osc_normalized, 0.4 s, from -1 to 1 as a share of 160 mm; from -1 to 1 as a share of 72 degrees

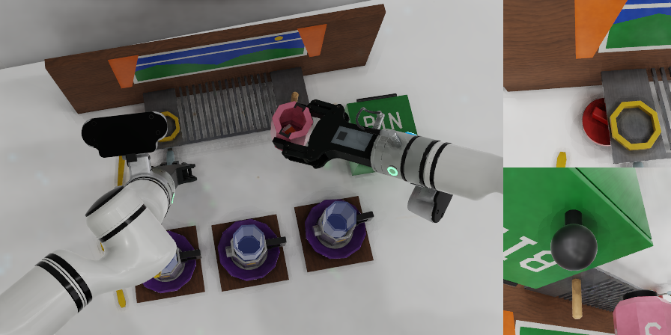R 465 -57 117, 53 68 -50, -78 62 2, 52. L 462 128 28, 45 -9 -89, -6 -100 7, 11. Camera 174 51 929, 29 -5 -96, -16 -99 0

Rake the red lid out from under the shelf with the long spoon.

[0.000, 0.000, 0.000, 0.000, 0.000, 0.000, 0.66, -0.001, 0.235, 0.001, 0.031, -0.002, 0.020, 1.00]
